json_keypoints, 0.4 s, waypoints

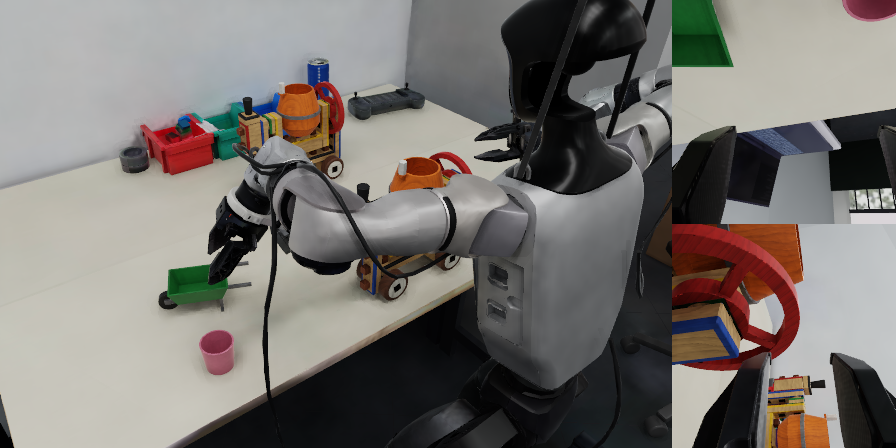R 203 -104 210, 33 94 -7, 19 0 98, 26. L 259 354 149, 22 50 -83, -91 41 1, 61. Camera -325 574 625, 67 -49 -57, -59 -81 0
{"right": {"points": [163.0, -217.3, 217.4, 198.2, -104.3, 187.0, 207.0, -104.2, 232.2]}, "left": {"points": [232.5, 293.7, 249.2, 222.0, 370.9, 149.4, 296.0, 337.6, 148.8]}}

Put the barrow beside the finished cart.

{"right": {"points": [163.2, -217.3, 217.5, 198.2, -104.3, 186.9, 207.0, -104.2, 232.3]}, "left": {"points": [306.6, 262.1, 214.0, 293.9, 350.8, 121.6, 379.5, 314.1, 121.5]}}
